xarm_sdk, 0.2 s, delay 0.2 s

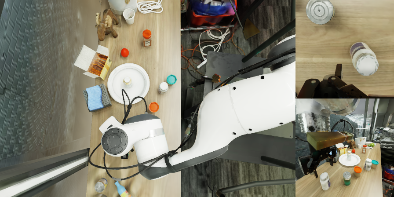R 559 309 121, 0 4 -100, -17 99 4, 74. Camera 473 254 932, 4 -17 -99, -98 -18 -1
arm.set_servo_cartesian([558.7, 309.1, 120.8, 177.9, 0.6, -170.3])
arm.set_gripper_position(760)

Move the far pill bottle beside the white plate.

arm.set_servo_cartesian([565.8, 317.5, 106.7, 179.8, 0.2, -171.3])
arm.set_gripper_position(757)
